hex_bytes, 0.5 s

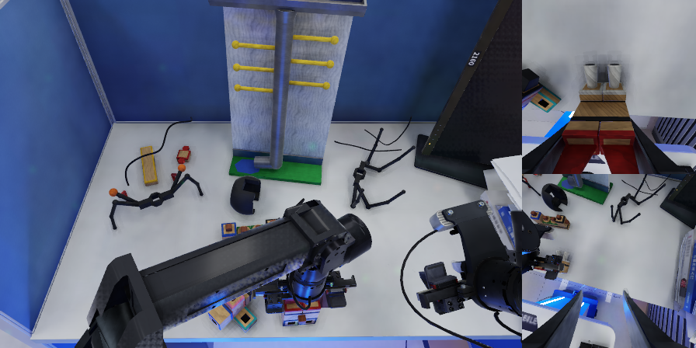R 271 487 229, -15 82 55, 96 0 26, 53. L 79 644 237, 0 100 -1, 100 0 8, 63. Camera 703, 1 76 65, 100 -1 0

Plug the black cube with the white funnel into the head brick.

80080080080080080062C8028057E480480C80419A
